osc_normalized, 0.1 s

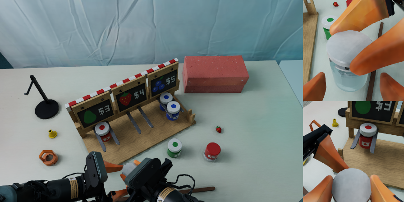R 199 0 147, 65 62 -45, 68 -73 -3, 45. L 189 24 111, 28 -82 -49, -95 -32 0, 65. Camera -13 -46 746, 59 -3 -80, -5 -100 0

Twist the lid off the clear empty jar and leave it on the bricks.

[0.000, 0.000, 0.000, 0.000, 0.000, 0.000, 1.00, 0.004, -0.014, -0.007, 0.000, 0.000, 0.000, -0.31]
